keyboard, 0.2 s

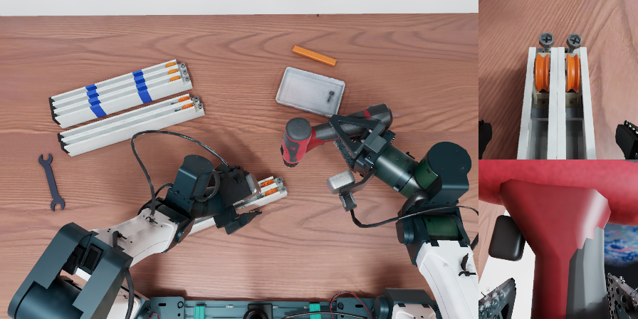R 145 639 288, -73 9 67, -18 -98 -7, 61. L -12 853 227, 72 63 28, 36 0 -93, 80. Camera 900, -4 94 34, 100 4 0

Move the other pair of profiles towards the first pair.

R> x41 L> a1 f1 s1
